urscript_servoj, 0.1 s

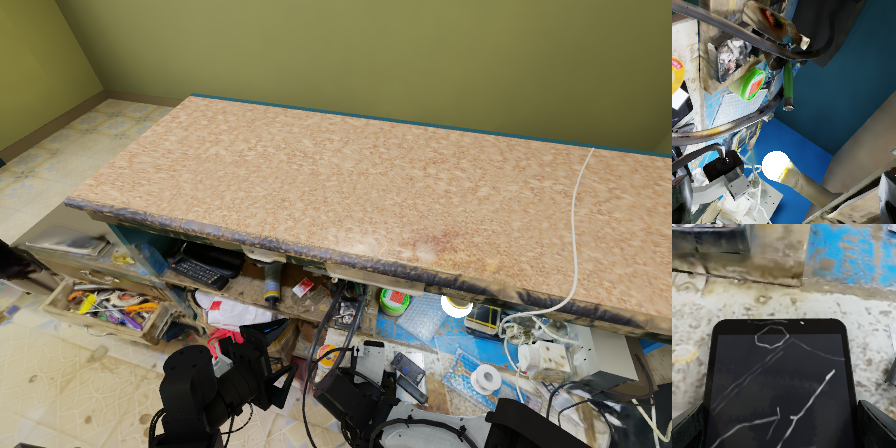R joints 39 103 40 -2 39 50, 327 -103 -5, 66 -28 -70, -36 -93 3, 72. L joints -11 81 43 10 40 -97, 359 52 165, 53 -76 -38, 57 -1 82, 92. Camera 128 22 733, 65 -18 -74, -27 -96 0
servoj([0.6765, 1.7936, 0.7066, -0.0326, 0.6800, 0.8734]) # right
rq_move(67) # right
servoj([-0.1871, 1.4206, 0.7440, 0.1664, 0.7019, -1.7005]) # left
rq_move(16) # left

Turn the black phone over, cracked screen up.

servoj([0.6765, 1.7937, 0.7054, -0.0302, 0.6804, 0.8734]) # right
rq_move(111) # right
rq_move(15) # left
